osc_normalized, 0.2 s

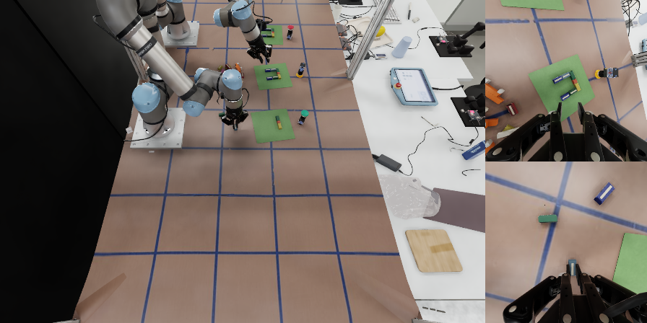R 375 -366 21, 0 0 -100, 96 30 0, 15. L 529 -16 125, 42 7 -91, 87 -30 38, 35. Camera 416 -1107 1033, 0 47 -88, 100 1 0

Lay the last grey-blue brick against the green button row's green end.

[0.104, 0.033, 0.156, -0.001, -0.003, -0.240, 0.67, -0.056, 0.017, 0.000, -0.202, 0.132, 0.534, 0.21]
